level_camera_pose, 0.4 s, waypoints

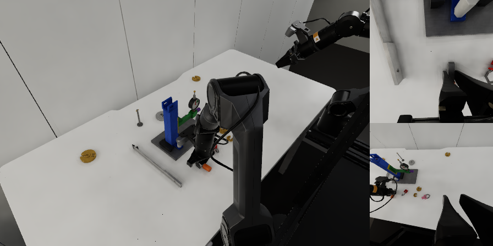R 348 405 737, -56 76 34, 60 9 79, 27. L 58 671 487, -6 100 6, 69 0 72, 21. Camera 686, 0 69 72, 100 0 0
R587601434444576534560509579027 L514668372494600506569500572021

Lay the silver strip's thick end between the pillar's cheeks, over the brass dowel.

R587601434444576534560509579028 L515663371494600506569500572026
